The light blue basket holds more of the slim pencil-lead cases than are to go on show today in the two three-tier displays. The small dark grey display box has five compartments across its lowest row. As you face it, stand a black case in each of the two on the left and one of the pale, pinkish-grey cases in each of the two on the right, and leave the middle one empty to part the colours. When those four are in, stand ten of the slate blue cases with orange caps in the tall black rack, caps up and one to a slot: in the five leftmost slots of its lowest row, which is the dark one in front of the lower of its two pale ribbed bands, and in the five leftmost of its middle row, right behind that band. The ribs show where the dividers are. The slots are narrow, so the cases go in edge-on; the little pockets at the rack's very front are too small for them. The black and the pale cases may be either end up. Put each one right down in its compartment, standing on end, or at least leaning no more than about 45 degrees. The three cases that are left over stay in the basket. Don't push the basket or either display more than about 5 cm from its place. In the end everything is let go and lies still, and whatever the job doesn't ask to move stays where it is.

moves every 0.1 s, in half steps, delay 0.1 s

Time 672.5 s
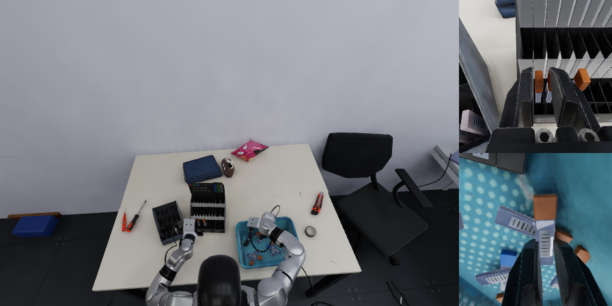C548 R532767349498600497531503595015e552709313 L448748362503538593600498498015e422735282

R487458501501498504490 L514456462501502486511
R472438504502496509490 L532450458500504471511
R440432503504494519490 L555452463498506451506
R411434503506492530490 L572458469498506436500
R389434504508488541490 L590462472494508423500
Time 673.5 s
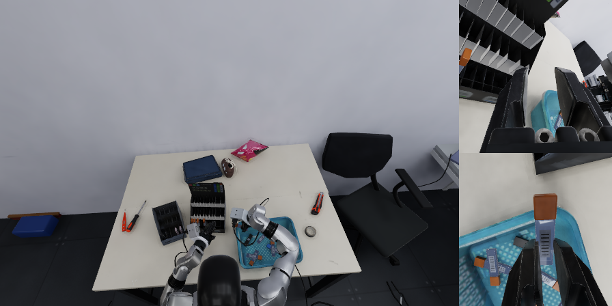C548 R498743352457590504518504598015e545706318 L476729350538525589564423494025e434744279

R413446506504494538490 L532492486496508481500
R438460503502496527490 L521496488498506489500
R472474504503498513490 L512500492498504498500
R484482501503498507490 L512500492
R492490498 L512500492
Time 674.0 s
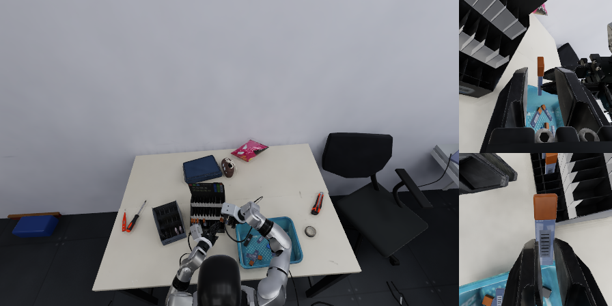C548 R487736353442581505516505599015e541707320 L478728349541523588557418494025e437746279

R493490496 L512500492
R495492497 L509500496
R495492495 L505500497
R495494497
R497494497
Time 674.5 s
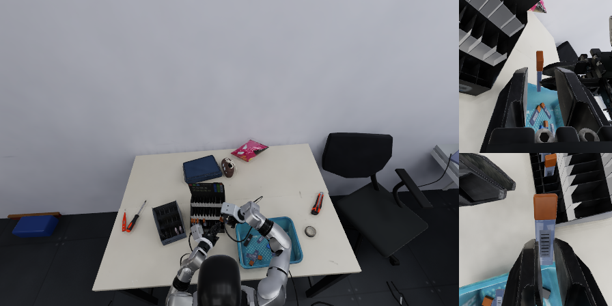C548 R486735353441581506515504599015e540707320 L480728348543523588557418494025e438746279

hold
hold
hold
hold
L507502516
L514506530
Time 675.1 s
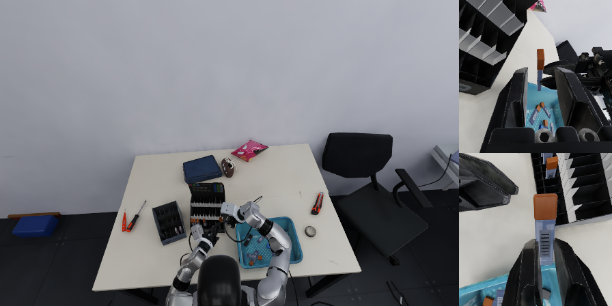C548 R486735353441580505515504599015e540707320 L480728348543523587557418493025e438746280

L516512538
L512514537
L505510524
L501504513
L499500506500498500475
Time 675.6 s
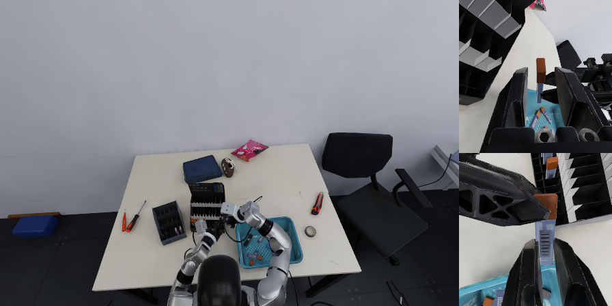C548 R486735353441580505515504599015e540707320 L483730353544523587557418493025e440745284

L497500503500498500475
L497500503500498500488
L497500503500498500495
R502500500500500500514 L497500503500498500495
R502500500500500500514 L497500503500498500495
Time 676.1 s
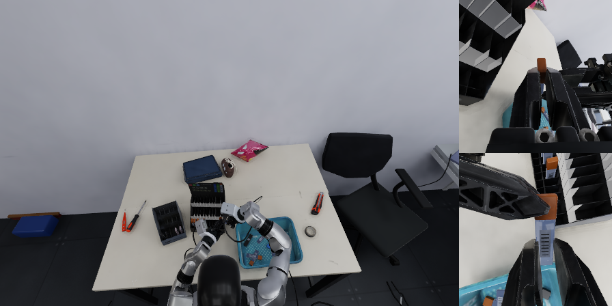C548 R486735353441581506515504599016e541706320 L483730354544523587557418493005e440745284

R508492500502498500511
R515484497504496499500
R535484491520488492500 L490498500504500511495
R549488484534480487500 L480498500506500520495
R560508476552466477500 L455498498511498543496
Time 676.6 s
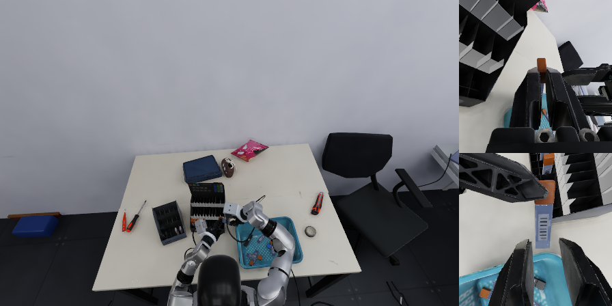C548 R492732352444582511510494599027e547705317 L481730354542525587561421493005e438744284

R561524474564454471500 L437496499514496560495
R563534473567442463500 L423494498514494575495
R562536470562434458500 L420494499512492578496
R566538469553424452500 L422494500510490578495
R571542466544416448500 L427496498507488573496
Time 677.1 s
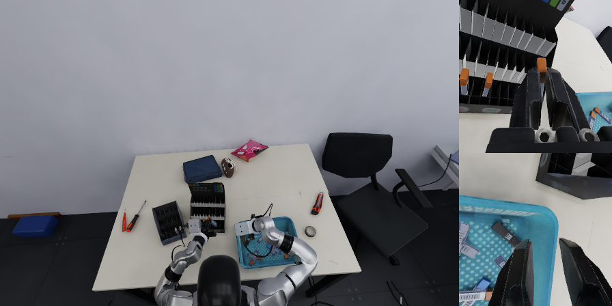C548 R508739345460587528465457583027e562703304 L466730354522534591593463491005e426737286

R573546465528412445500 L434500502504488558496
R572548462516414444500 L440504505502490546495
R580552462500418445500 L459518518500492529495
R591556458486422444500 L473528531500494518496
R595558457473428447500 L487538540500496510496
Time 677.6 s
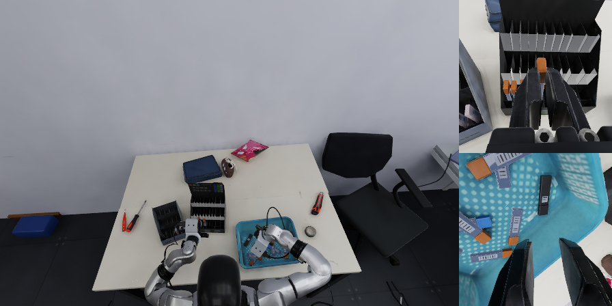C548 R525749337480596519410474536027e567698296 L456733356507537593600494496005e421732287

R598556456467434452500 L493540543500496508496
R578546462469450463500 L496530536501496506496
R562534470473466472500 L494520525501496504496
R535520481483484486500 L493508513
R521514488490496492500 L494500509
